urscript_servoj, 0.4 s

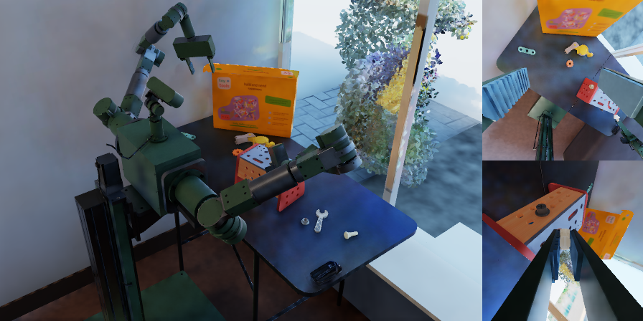R joints 35 62 -42 -115 82 2 -72, 414 -98 214, 32 77 -55, 0 58 81, 12. L joints -32 52 -28 -99 -109 124 -108, 416 388 425, 30 1 -95, 61 -77 18, 86. Camera -584 -1270 1287, 48 67 -56, 81 -59 0
servoj([0.6188, 1.0814, -0.7250, -2.0081, 1.4388, 0.0395, -1.2620]) # right
rq_move(220) # right
servoj([-0.5502, 0.9061, -0.4824, -1.7206, -1.8999, 2.1597, -1.8855]) # left
rq_move(0) # left

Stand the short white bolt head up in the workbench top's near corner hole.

servoj([0.4371, 0.8321, -0.6793, -1.9130, 1.2023, -0.3227, -1.8500]) # right
rq_move(255) # right
